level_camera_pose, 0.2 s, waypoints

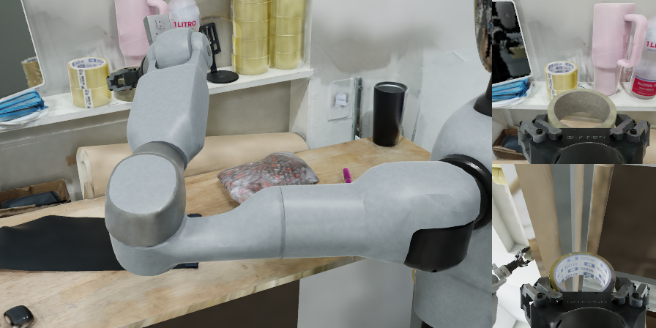R 407 834 1073, -92 -18 36, -11 97 23, 91. L -231 436 1195, -42 42 80, 89 0 46, 95. Camera 739, 0 46 89, 100 0 0
R602708518408482536489597523091 L442609549458542580589500546095

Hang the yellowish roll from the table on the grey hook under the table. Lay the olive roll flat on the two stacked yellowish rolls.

R591708529413480544489597523077 L433604551453542577585500552077
